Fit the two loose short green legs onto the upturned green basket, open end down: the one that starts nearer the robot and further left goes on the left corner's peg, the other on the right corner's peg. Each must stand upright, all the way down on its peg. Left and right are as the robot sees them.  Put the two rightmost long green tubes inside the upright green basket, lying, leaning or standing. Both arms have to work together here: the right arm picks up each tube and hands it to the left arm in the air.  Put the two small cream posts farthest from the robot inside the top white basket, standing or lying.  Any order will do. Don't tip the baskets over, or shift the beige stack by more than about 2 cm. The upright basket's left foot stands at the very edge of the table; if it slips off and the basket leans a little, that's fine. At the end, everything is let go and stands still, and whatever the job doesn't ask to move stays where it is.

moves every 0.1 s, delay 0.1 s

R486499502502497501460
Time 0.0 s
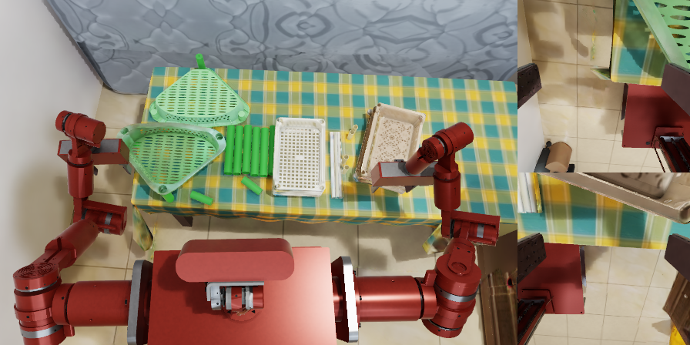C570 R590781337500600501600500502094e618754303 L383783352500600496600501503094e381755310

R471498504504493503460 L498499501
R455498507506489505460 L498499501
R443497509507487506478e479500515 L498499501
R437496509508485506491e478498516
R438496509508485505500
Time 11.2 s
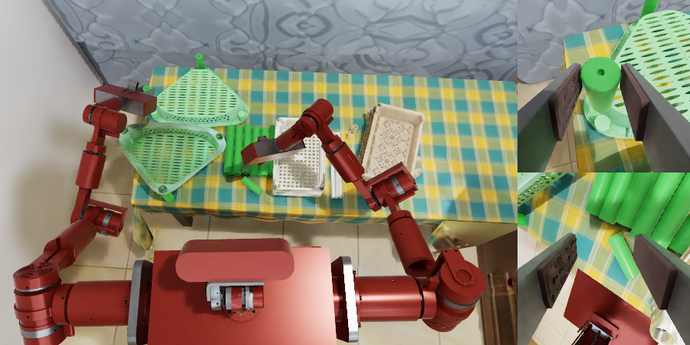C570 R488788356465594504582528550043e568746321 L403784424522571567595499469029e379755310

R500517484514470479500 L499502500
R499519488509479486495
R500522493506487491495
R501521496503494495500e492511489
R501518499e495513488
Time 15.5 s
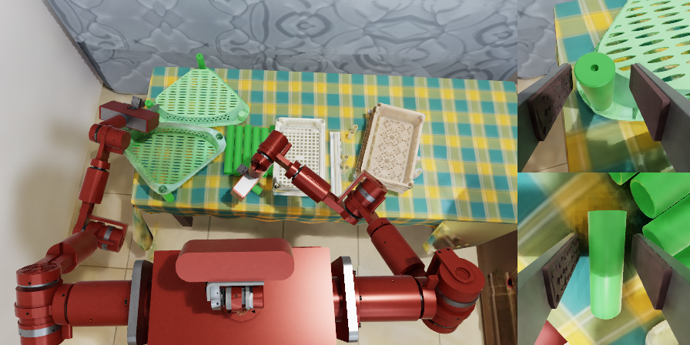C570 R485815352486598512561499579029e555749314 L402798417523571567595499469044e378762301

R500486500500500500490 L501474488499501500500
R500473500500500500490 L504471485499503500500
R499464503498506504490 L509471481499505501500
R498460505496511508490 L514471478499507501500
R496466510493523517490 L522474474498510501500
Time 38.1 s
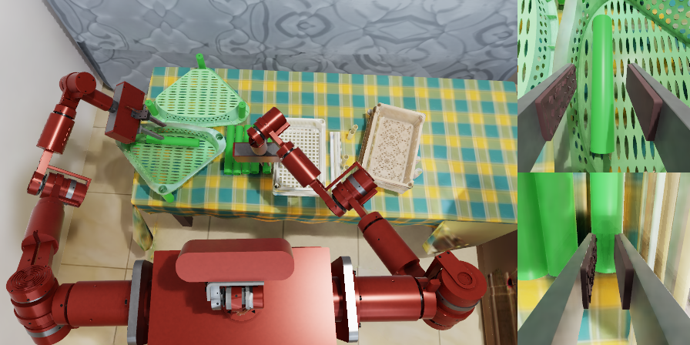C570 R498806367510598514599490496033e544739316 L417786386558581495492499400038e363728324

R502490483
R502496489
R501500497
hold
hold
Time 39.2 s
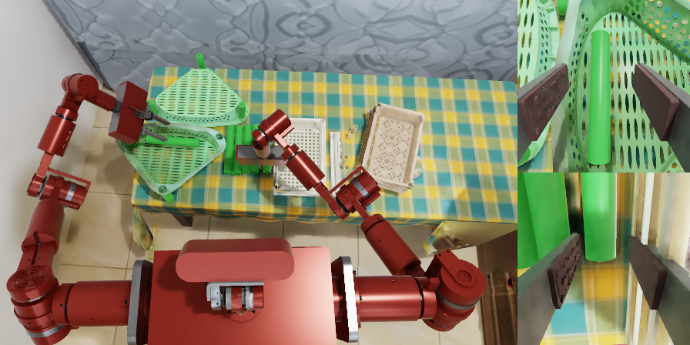C570 R500810365508599512600493494036e547742315 L422782384558581495493499400050e363730323

R500514500 L520487489500499503500
R500508500 L522487488
L522487488500500502500
R500500500499500500481 L522486488500499503500
R500500500499500500481 L523485488501499503500
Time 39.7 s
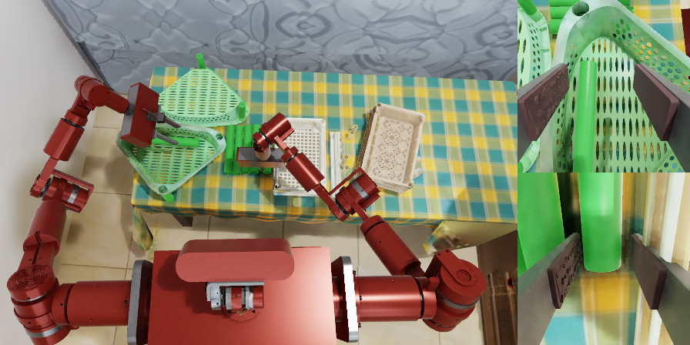C570 R501815365508599511600492494028e547743314 L433775378554584496495498400050e365731324

R498485499500499500490 L523487488500499502500
R497471497500500500491 L523487488500499502500
R498454497505494503491 L523487488500500503500
R499441498509487505491 L524487488501500502500e518501505
R500452498509481506490 L524491489501499502500e519504503
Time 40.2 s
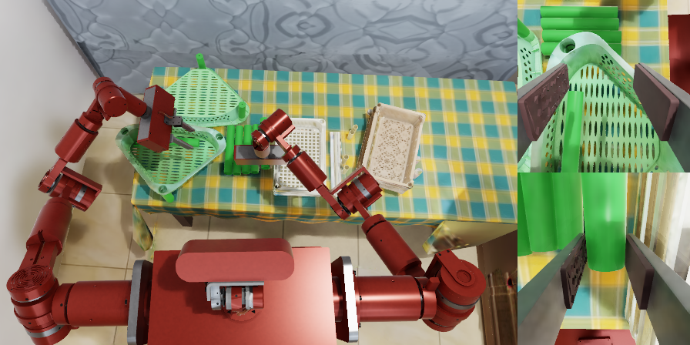C570 R498795364502598519600497504027e550744316 L446768371549587497497499400050e371731326

R502466500507477505490 L524494490
R501483501503468503490 L525497491
R500495503501460501490 L525499491500500501500
R500498503501456501490 L523501492
R499497503501453501490 L521503494
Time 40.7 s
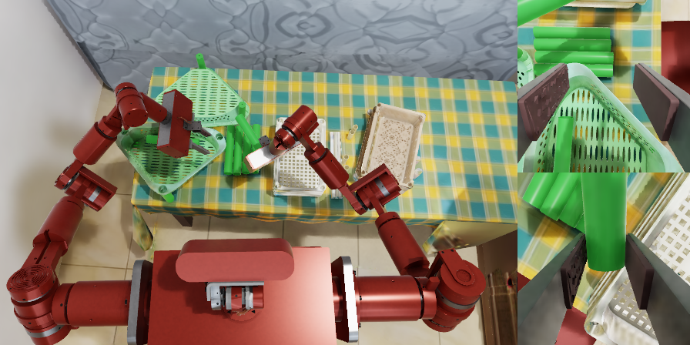C570 R498786363483597519575500566027e562745320 L459767366547588497498498400050e380732328

R499497503500456501490 L519504496
R499497503500460501490 L518505496
R499498502500467501490 L514505497
R499498502500474501490e496494503 L511503497
R500498502500482501490e493497500 L509503498
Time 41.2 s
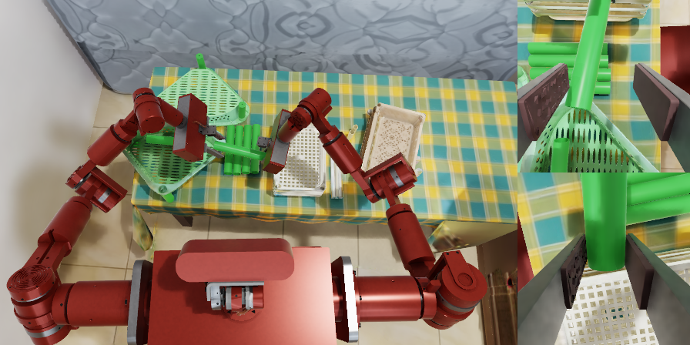C570 R499786365473596504513499599027e568740325 L467768365548588498498499400050e385733328

R501499502500489500490 L508503498
R499498501500494500490 L504502499
hold
hold
hold
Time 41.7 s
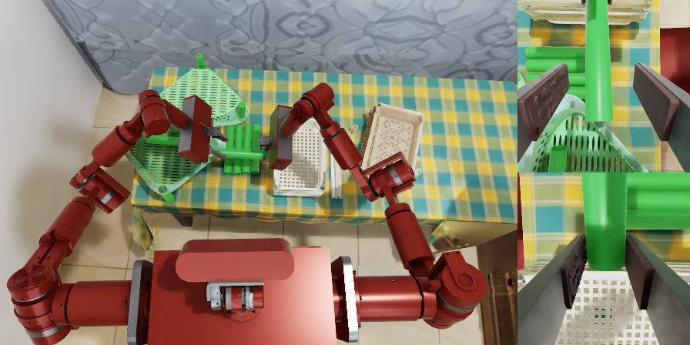C570 R499785365473596501503499600027e567739326 L469769364548588498498499400050e388734328

L505507501
L510514501
L512517500
L513518500
Re494505495 L513519501
Re493505494 L513519501
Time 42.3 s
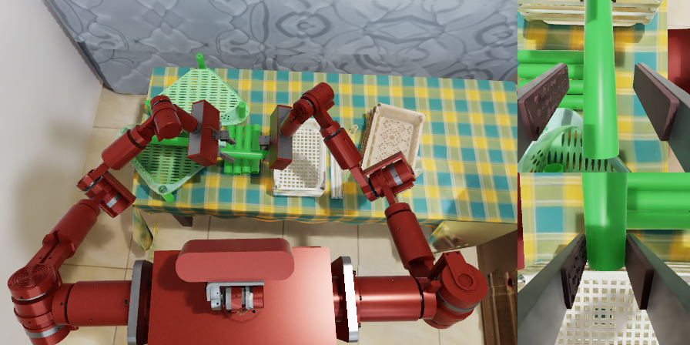C570 R499784366473596502502499600027e566739326 L475778365548588498498499400050e391736326

L510515500
L508512500
L504506500
hold
L500500500500500501467
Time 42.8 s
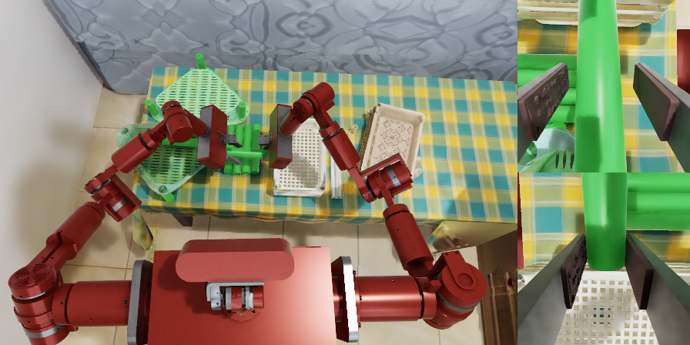C570 R499785365472596502503499600027e565740325 L479783365548588498498498400050e394738325

L500500500500500501467
L500500500500500500482
L500500500500500500489
L500500500500500500490
L500500500500500500490
R500500500500500500516
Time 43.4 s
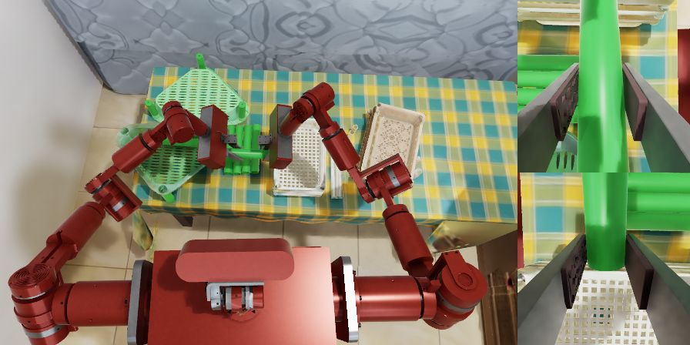C570 R499785365473596502502499600027e565740325 L479783365547588498498499400028e394738325

R500501500500500500516
R500500500500500500507
hold
hold
hold
R511497501500502499513 L487498500
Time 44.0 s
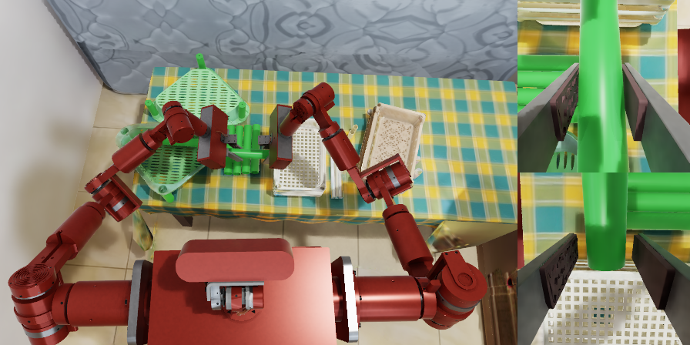C570 R499785365473596501502499600042e566740325 L479783365547588498498499400028e392738325

R522493502500504499513 L474496501
R536493513500510496500 L458497504500501498490
R547495523500516493500e512497504 L446499506500502496490
R551495527500519492500e510495504 L441501508499502495490
R552495528500520492500 L439503509499502495490
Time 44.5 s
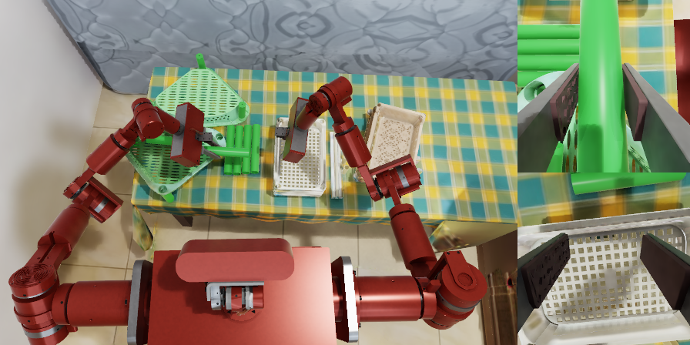C570 R518782373482598506524498597055e572739327 L456782367552585496494499400028e377740322

R553495527500518492500 L438502510500501495490e462504485
R554496526499517492500 L439503509500502495490e467502485
R554498525500514494500 L445507508499502495490
R554501524500512495500e516494503 L450510508499502495490
R554504523500509497500e516496502 L465524507499501497490
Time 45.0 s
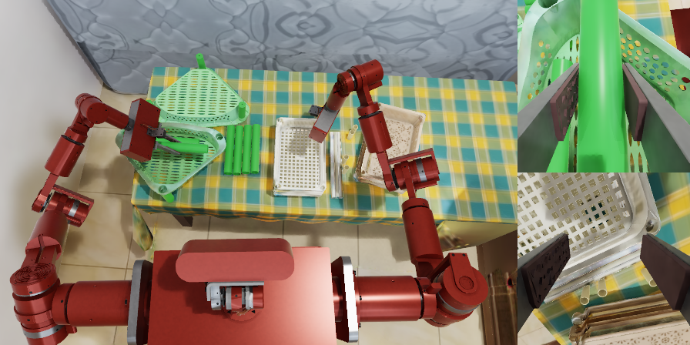C570 R547781387497600508551494586055e581734330 L426785372560580493489500401028e360741316

R554506521500505498500 L479537507
R547507517 L489535504
R540507514 L494529502
R529505509 L498524501
R518503506 L500519500
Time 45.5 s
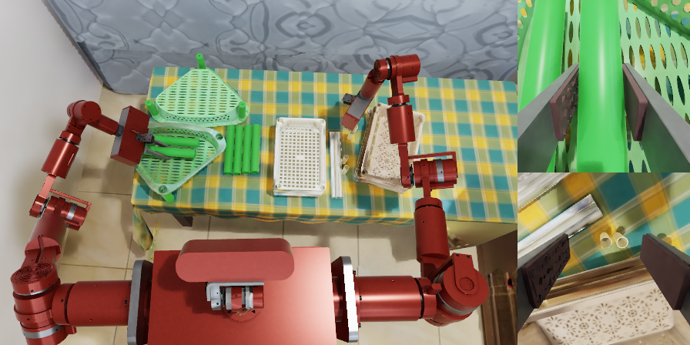C570 R571784396500600508555493583055e589732331 L419802374561579492490498401028e359742313

R509502503 L500510500
R502500501
hold
hold
hold
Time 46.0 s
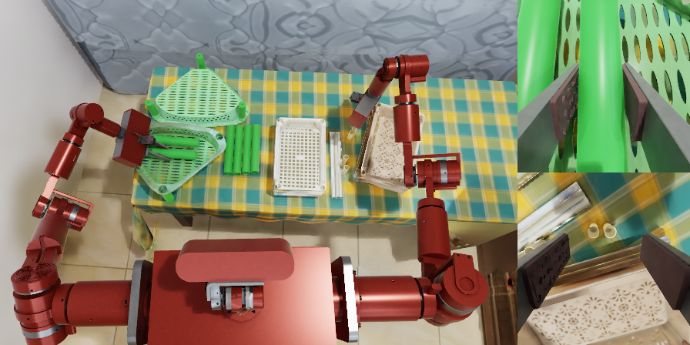C570 R573785397500600508555493583055e591732331 L419803374561579493490498400028e360743313

R502513500500501499500 L500500500501500500514
R503526500 L500500500501500500511
R501534500 L495486500
R500538500 L491471500
R500530499 L485455499
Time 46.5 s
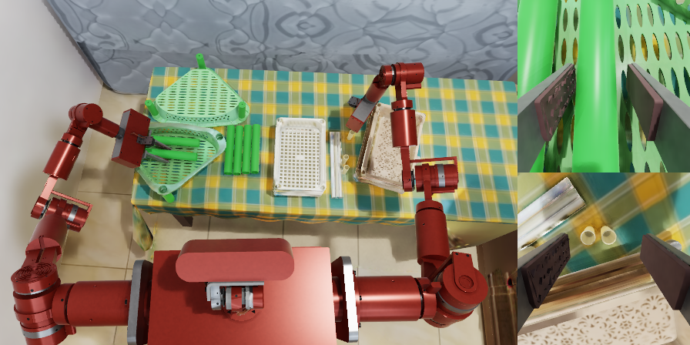C570 R573797398500600509556492582055e590736329 L417799373561579493490499401039e357741313

R501520499499500500500 L479444498
R500510500e492502499 L472452495
R500502500e493502499 L469463493
L475476493
L482485495e492496496
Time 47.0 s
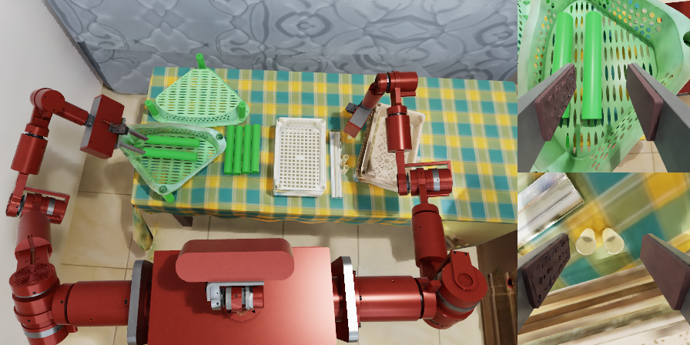C570 R574803398500600508556493583055e588738328 L403777370561579493490499401039e348734312

L491493497e498500498
L499498499
hold
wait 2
R499506498
R498511497499500500500
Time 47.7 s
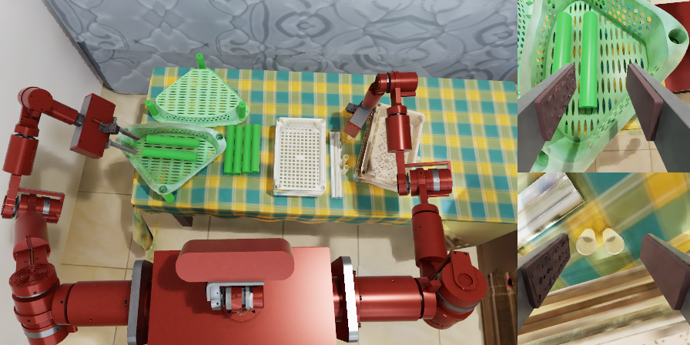C570 R574803397500600508556493583055e588738327 L402774370561579493490499401039e347733311

R499514498
R500514500
R500508500
hold
R500500500500500500471
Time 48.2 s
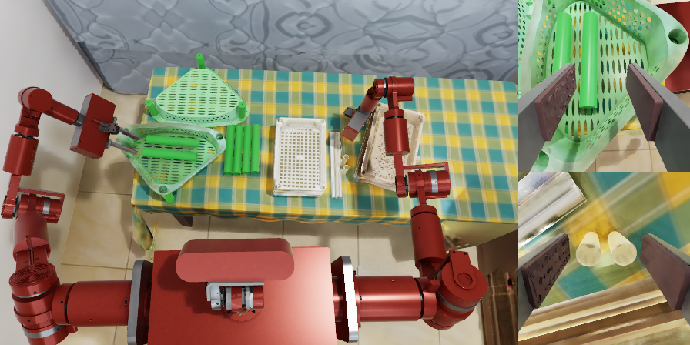C570 R573808397500600507556494583055e587740327 L402774369561579493490499401039e347733311

R500500500500500500471
R500500500500500500486
R500500500500500500495
R500500500500500500495
R500500500500500500495
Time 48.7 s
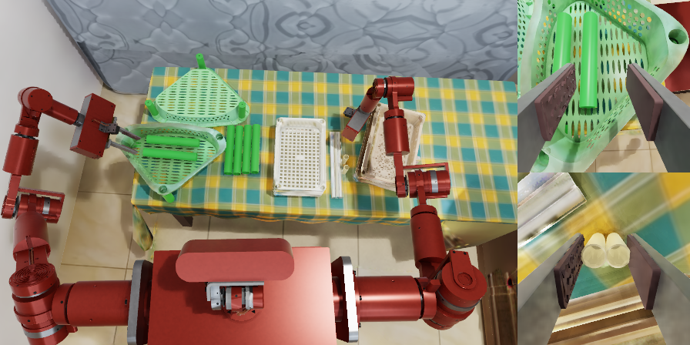C570 R573808397500600507556494583032e587739327 L402774369561579493490499401039e347733311

R498490501500500500505
R495480501
R493463500501500500500
R493448500502501500500
R486446497
R479448493e483486508
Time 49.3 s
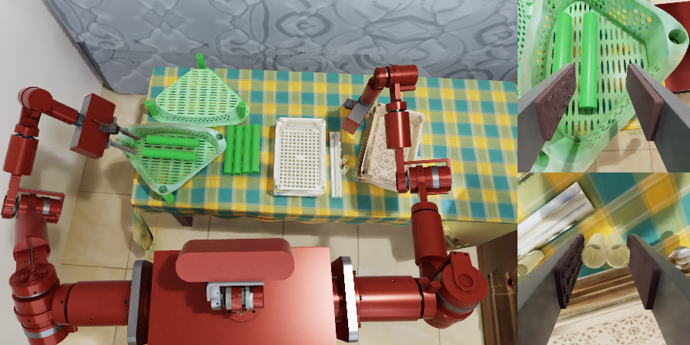C570 R569788396501600509556492582032e585736329 L402774369561579493490499401039e347733311

R466467484e475498501
R456485476
R449497470
R446503468499499500500
R452504471
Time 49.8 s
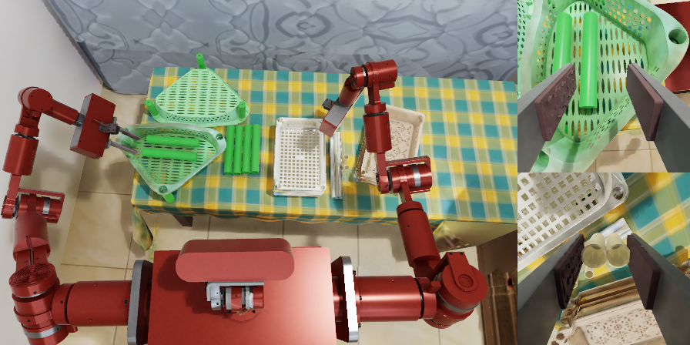C570 R545779384500600509556493582032e573737327 L402774369561579493490499401039e347733311

R458503475
R469502481499500500500
R480501488
R491501494
R498501498
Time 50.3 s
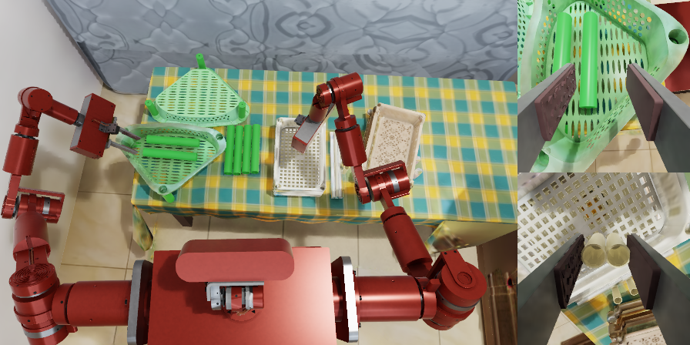C570 R531780375500600508556493583032e563740323 L402774369561579493490499401039e347733311

hold
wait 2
R498510499
R495521499
R495524498
R496523498
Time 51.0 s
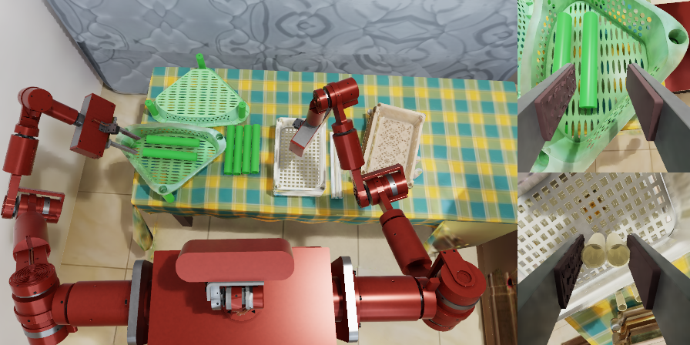C570 R530786374500600508556493583032e562743321 L402774369561579493490499401039e347733311

R498518499
R500514500
R500507500
hold
R500500500500500500516
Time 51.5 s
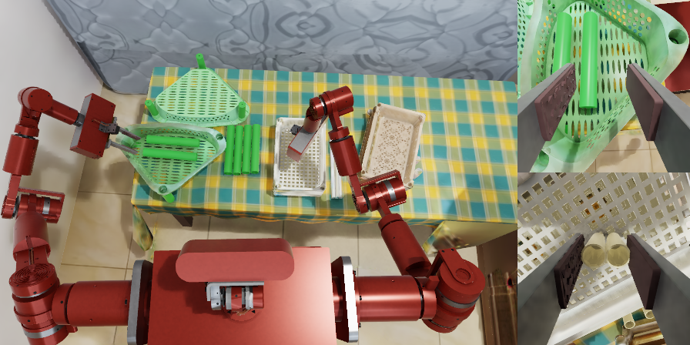C570 R529792374500600508556494583031e562746319 L402774369561579493490499401039e347733311

R500500500500500500516
R500500500500500500506
hold
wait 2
R502488499
R503476497
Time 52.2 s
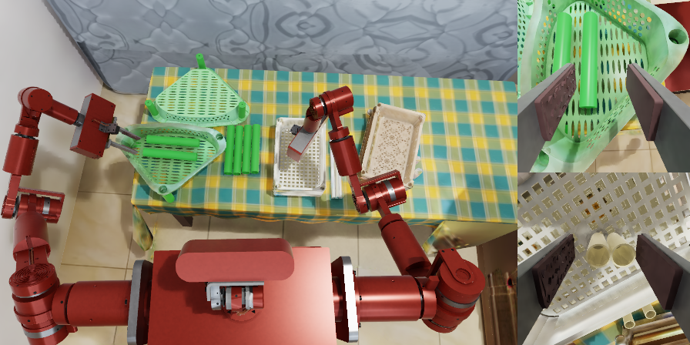C570 R529791373500600507556494583047e562745320 L402774369561579493490499401039e347733311

R504468496
R504464496
R503472498
R502482499
R501491499
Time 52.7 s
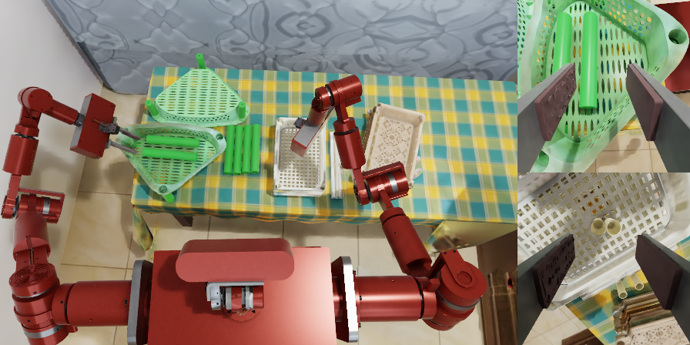C570 R531777372501600507556494583047e562740323 L402774369561579493490499401039e347733311

R500498500
hold
hold
hold
hold
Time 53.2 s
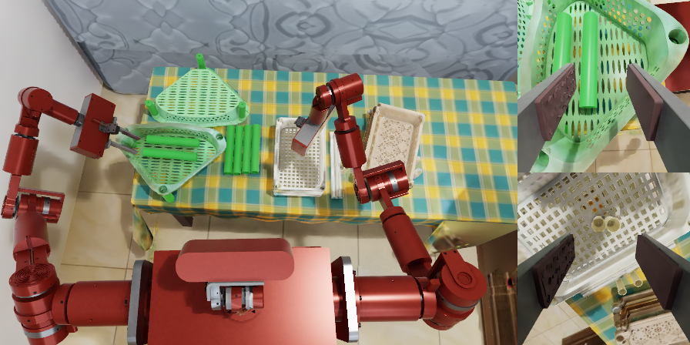C570 R531776372501600508556493583047e562739324 L402774369561579493490499401039e347733311

hold
hold
hold
hold
hold
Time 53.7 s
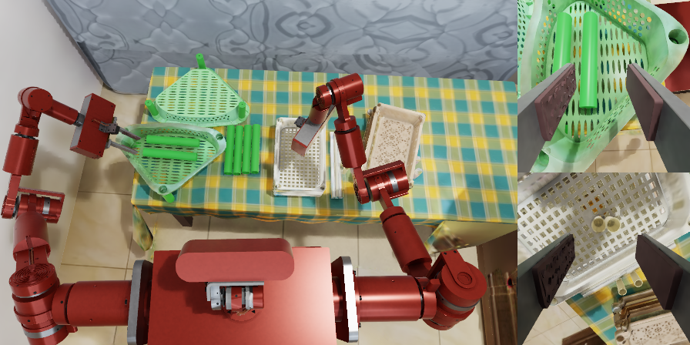C570 R531776372501600508556493583047e562739324 L402774369561579493490499401039e347733311

hold
hold
hold
hold
hold
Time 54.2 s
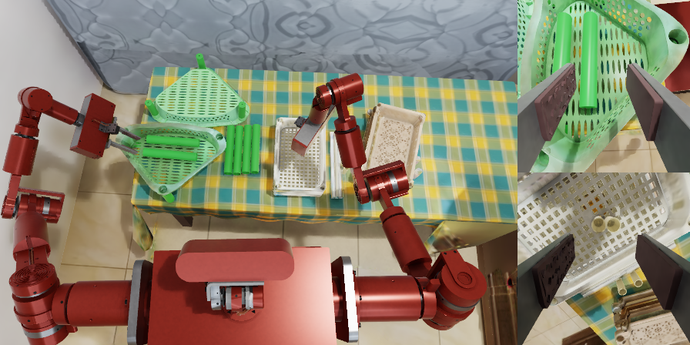C570 R531776372501600508556493583047e562739324 L402774369561579493490499401039e347733311

done
